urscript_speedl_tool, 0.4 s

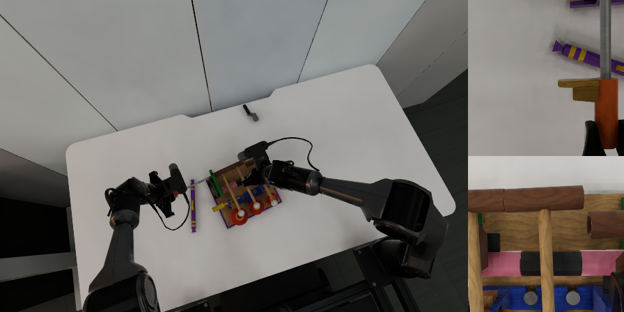R 84 806 200, -13 96 26, 90 0 43, 8. L -197 815 132, 22 96 15, 43 4 -90, 15. Camera 916, 0 95 31, 100 0 0

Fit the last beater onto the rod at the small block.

speedl(in_tool([0.004, 0.004, 0.010, 0.00, 0.00, 0.00]), a=5) # right
rq_move(255) # right
speedl(in_tool([0.000, 0.000, 0.000, 0.00, 0.00, 0.00]), a=5) # left
rq_move(255) # left
